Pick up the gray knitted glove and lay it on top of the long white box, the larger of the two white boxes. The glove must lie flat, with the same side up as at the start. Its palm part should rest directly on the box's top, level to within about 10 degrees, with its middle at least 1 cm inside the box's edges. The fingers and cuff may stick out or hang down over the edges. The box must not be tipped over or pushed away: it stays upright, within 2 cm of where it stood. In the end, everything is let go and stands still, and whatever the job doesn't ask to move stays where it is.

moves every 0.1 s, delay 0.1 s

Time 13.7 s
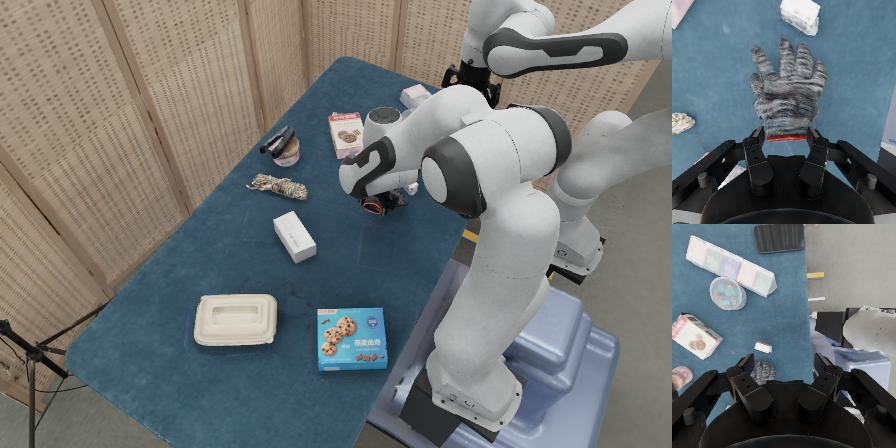C555 R580718493502600500580499440085e672632421 L520763451500600499585499448059e555628367

L460460489499515500490
L450479488500518499490
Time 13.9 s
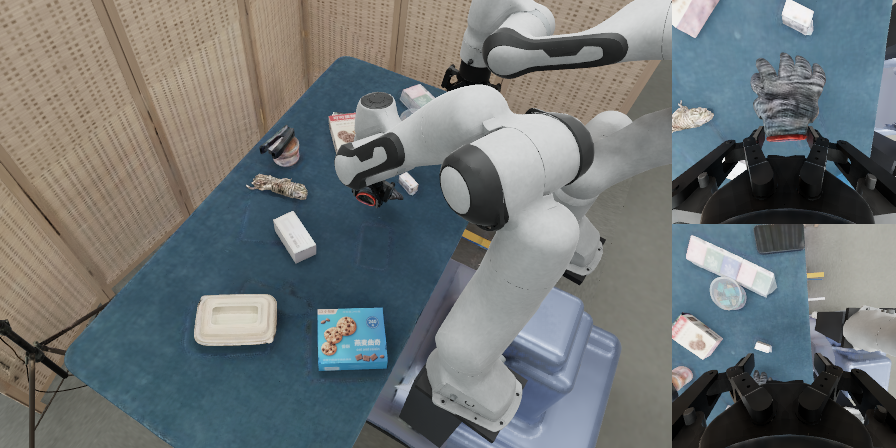C555 R580718493502600500580499440085e672632421 L512754449500600498579499438059e557627363

L446490487500520499490
L446498486500521499490
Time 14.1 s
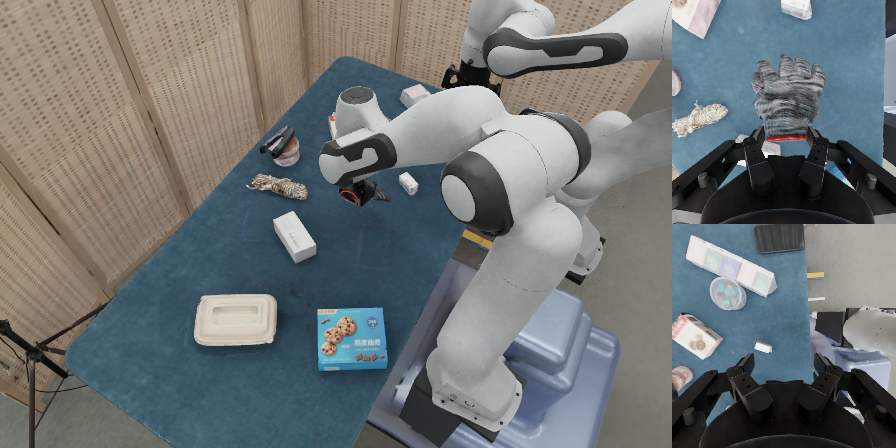C555 R580718493502600500580499440085e672632421 L500751446500600499569499427059e555627362

L445499488500521500490
L445499487500520500490
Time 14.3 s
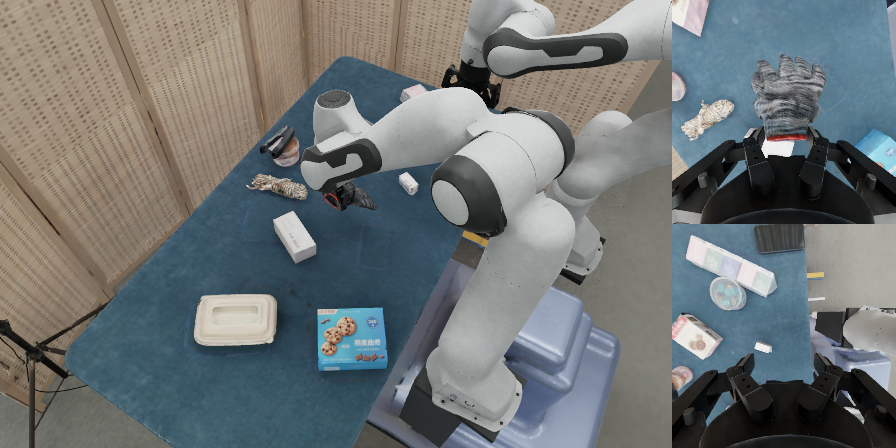C555 R580718493502600500580499440085e672632421 L488751443500600499556499417059e551628363

L445499487499520500490
L453499490499518499490
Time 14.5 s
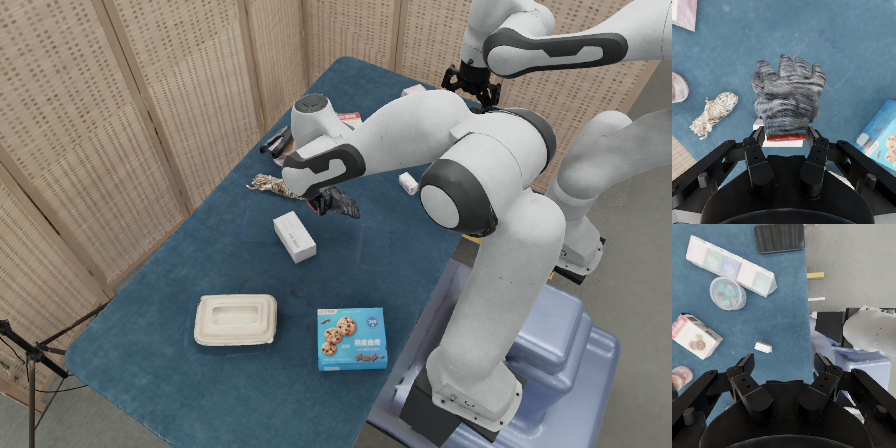C555 R580718493502600500580499440085e672632421 L477751440499600499543499410059e546629365

L461499492500515499490
L475499496500510500490
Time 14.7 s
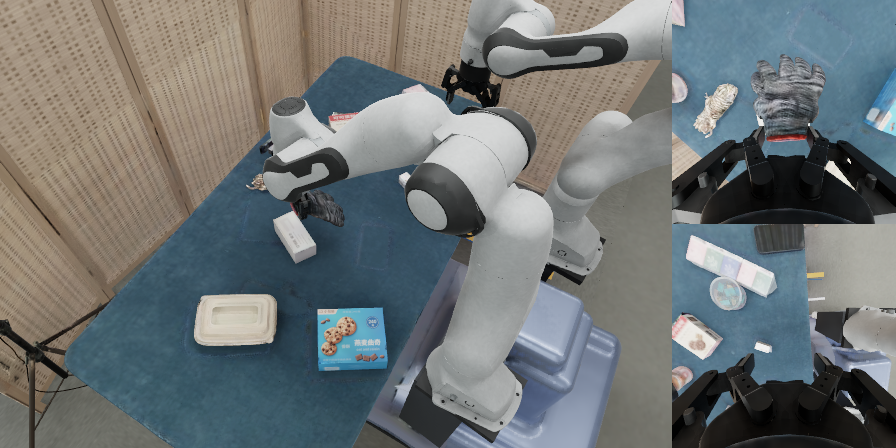C555 R580718493502600500580499440085e672632421 L468752438500600499533499406059e542631366

L483499497500506500490
L494499499500503500490
